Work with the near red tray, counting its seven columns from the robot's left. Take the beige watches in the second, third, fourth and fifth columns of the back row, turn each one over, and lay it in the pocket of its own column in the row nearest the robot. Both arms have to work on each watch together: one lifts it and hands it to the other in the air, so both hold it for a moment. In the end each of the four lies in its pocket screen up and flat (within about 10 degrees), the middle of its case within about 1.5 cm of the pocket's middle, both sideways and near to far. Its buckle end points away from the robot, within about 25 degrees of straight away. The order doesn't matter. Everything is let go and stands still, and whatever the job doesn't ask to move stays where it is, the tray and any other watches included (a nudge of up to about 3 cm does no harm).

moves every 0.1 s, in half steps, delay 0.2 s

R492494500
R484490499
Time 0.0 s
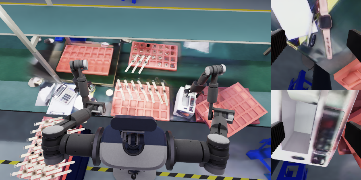C561 R610777385499600496600501492076e631750339 L396779397497600496579505561075e417755352

R468480502
R454474502e489478523
R434478505504496502500e483480523
R428484505504494500500
R408492510506492500500
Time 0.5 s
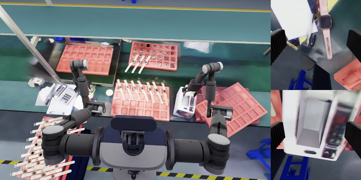C561 R602772385498600496600501491076e627748342 L396779397497600496579505561075e417755352

R395498515508490502500
R383502518510488502500e445492521
R375502524510486502500e445486523
R371510530510484502500
R363514533512484503500
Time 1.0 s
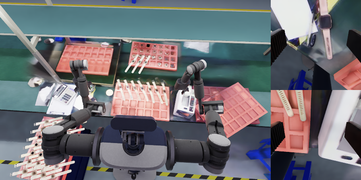C561 R576770390498600504600502500076e614746348 L396779397497600496579505561075e417755352

R360524535512482503500
R356530539514482501500
R358538539514484501500
R358542537512482501500
R366546537510484502500
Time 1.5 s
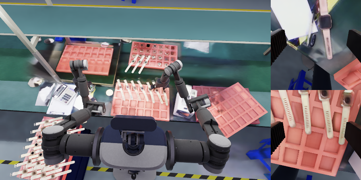C561 R541776402495598517599502514076e594745351 L396779397497600496579505561075e417755352

R368548538510484502500
R380548534510486502500
R385546534510488502500
R401542529506488502500e450476500
R411538524504490502500e456470504
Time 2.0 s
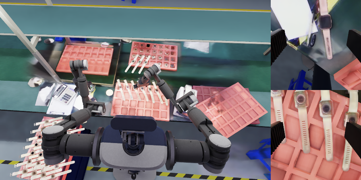C561 R508787414491596527596501528075e575743350 L396779397497600496579505561075e417755352

R431532525506494500500
R441528517504496500500
R456528508
R470528503
R484528501e500490504
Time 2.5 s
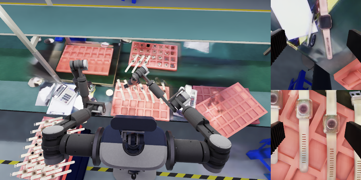C561 R488796422489594532594500535075e563737349 L396779397497600496579505561075e417755352

R494526496e510494508
R504516500
R502510498
R500506498
R500504498
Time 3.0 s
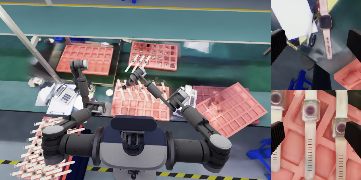C561 R485801422488594532593499536075e561735349 L396779397497600496579505561075e417755352

R500504498
R498504498
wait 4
R498506496500500500464
R498512496500500500464
R496522494500500500474
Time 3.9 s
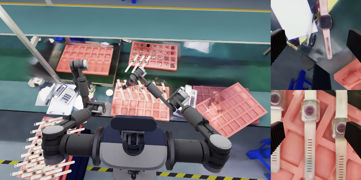C561 R485801422488594532594500535071e561735349 L396779397497600496579505561075e417755352

R494528490500502502494
R496532490500502500506
R498534494e504502500
R498528498e506496504
R504522500
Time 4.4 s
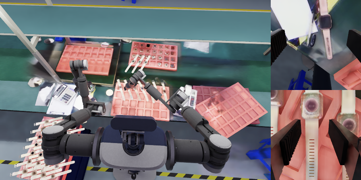C561 R484808421488594532594500534038e561738348 L396779397497600496579505561075e417755352

R502510500
R500504500
hold
hold
hold
